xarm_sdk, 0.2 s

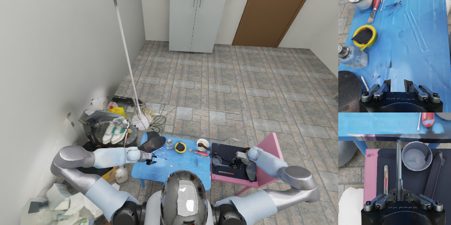R 373 -455 30, 4 26 -96, 99 -15 0, 12. L 385 136 103, 23 -44 -87, -96 5 -28, 29. Camera -46 48 1253, 62 0 -79, 2 -100 2
right.set_servo_cartesian([372.8, -454.9, 29.9, 179.7, -15.4, 81.3])
right.set_gripper_position(98)
left.set_servo_cartesian([384.6, 135.7, 103.3, -162.2, -24.0, -100.4])
left.set_gripper_position(240)

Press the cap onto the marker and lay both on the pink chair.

right.set_servo_cartesian([367.6, -482.9, 8.1, 180.0, -15.0, 81.0])
right.set_gripper_position(0)
left.set_servo_cartesian([384.6, 135.7, 103.2, -162.2, -24.0, -100.3])
left.set_gripper_position(241)
